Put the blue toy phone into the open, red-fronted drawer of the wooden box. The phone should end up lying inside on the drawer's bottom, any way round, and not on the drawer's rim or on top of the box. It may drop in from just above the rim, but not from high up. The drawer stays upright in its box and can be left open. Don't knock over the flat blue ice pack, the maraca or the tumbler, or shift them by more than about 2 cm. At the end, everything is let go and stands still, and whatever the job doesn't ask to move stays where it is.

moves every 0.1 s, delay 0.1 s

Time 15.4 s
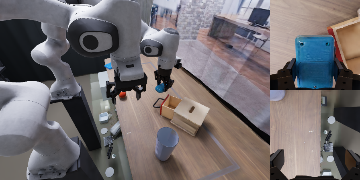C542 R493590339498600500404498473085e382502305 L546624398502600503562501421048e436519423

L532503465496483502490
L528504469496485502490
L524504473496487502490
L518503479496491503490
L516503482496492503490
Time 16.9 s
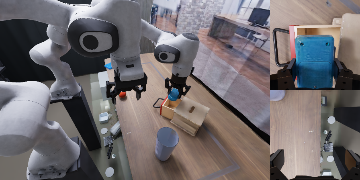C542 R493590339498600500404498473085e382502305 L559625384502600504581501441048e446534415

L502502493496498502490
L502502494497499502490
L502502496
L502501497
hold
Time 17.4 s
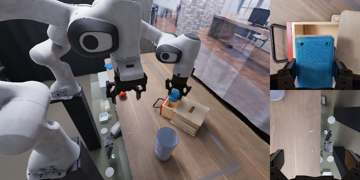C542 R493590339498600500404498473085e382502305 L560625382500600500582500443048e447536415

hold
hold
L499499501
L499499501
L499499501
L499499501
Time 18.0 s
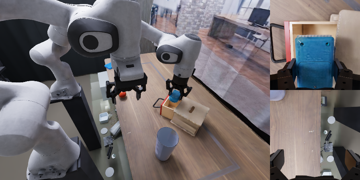C542 R493590339498600500404498473085e382502305 L560625382500600500582500443048e448537415

hold
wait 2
L498504503
L498508505
L498511507
L498511506
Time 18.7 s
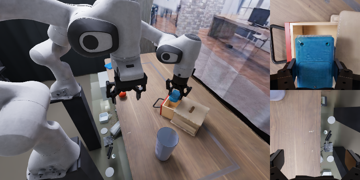C542 R493590339498600500404498473085e382502305 L560626383499600501582501442048e448537415

L499512504
L500512502499501499490
L502513501
L502512500
L503512500
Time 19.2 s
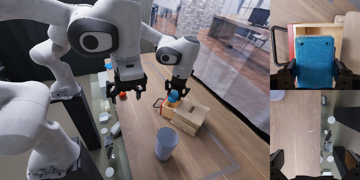C542 R493590339498600500404498473085e382502305 L559628384498600501581502442048e448537415

L503511500
L503509500
L503507500
L502506500
L502505500
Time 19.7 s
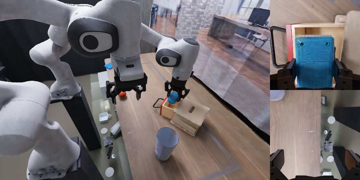C542 R493590339498600500404498473085e382502305 L559630383498600501581502441048e448538415

L502505501
L500503501
hold
hold
L499499498
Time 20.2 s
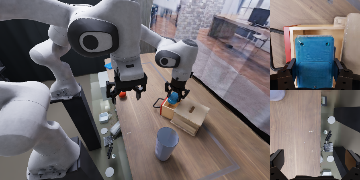C542 R493590339498600500404498473085e382502305 L560632384500600501581501442048e448538415

L499498498
L499498498
L500498500
hold
hold
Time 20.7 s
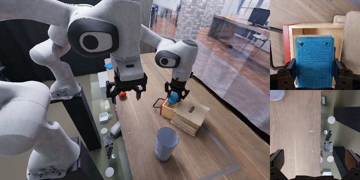C542 R493590339498600500404498473085e382502305 L560632384500600500581500442048e448538415

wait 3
L500499500500501500516
L500499500500501500516
L500499500500501500516
L500499500500500500512
hold
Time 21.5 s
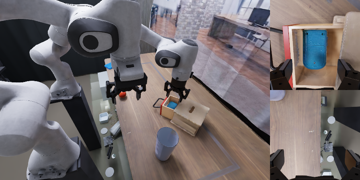C542 R493590339498600500404498473085e382502305 L560631384500600500581500441064e448538415

hold
hold
hold
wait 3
L499492500500500500512
L499483500500500500512
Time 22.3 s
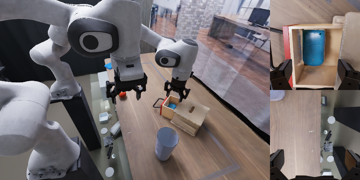C542 R493590339498600500404498473085e382502305 L560631384500600500581500441065e448537416

L499465500500500500520
L498448501500500501509
L498441501500500501508
L498440500
L499459500
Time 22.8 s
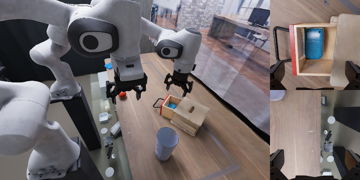C542 R493590339498600500404498473085e382502305 L560615384500600500581500441085e446534416

L499479500
L500496500
L500504500
L500505499
L500504499
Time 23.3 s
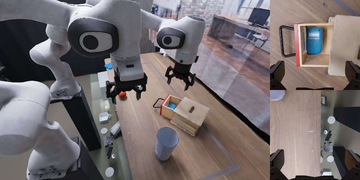C542 R493590339498600500404498473085e382502305 L559609384500600500581500441085e445531416

L501504499
L501503500
L502502500
L502500500
L503499500
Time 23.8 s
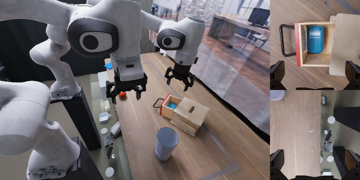C542 R493590339498600500404498473085e382502305 L559611384499600499581501441085e445532416

L503498500
L502499500
hold
hold
hold
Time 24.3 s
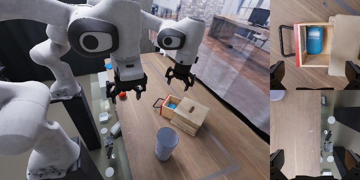C542 R493590339498600500404498473085e382502305 L560610384499600499581500441085e445532416

hold
hold
hold
hold
hold
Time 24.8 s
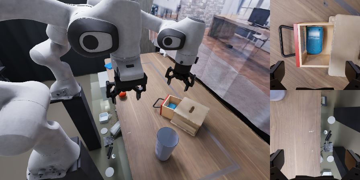C542 R493590339498600500404498473085e382502305 L560610384499600499581500441085e445532416

hold
hold
hold
hold
hold
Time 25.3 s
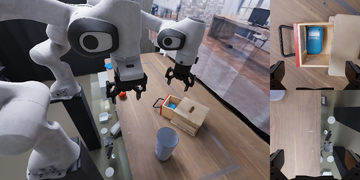C542 R493590339498600500404498473085e382502305 L560610384499600500581500441085e445532416

done
